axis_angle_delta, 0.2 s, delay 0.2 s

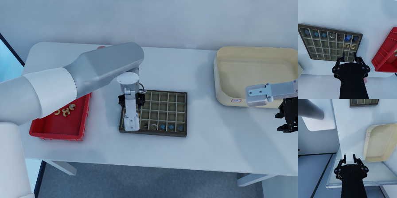R 383 -294 269, 0 -1 -100, 100 2 0, 29. L 474 125 89, 0 0 -100, -17 98 0, 34. Camera 122 37 862, 45 4 -89, 9 -100 0

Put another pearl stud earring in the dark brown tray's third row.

right position: 0.0 0.0 0.0; rotation: -0.49 0.76 0.43 0.1; gripper: 3.0
left position: 1.3 3.5 0.4; rotation: -0.01 -0.07 1.00 11.7; gripper: 3.4
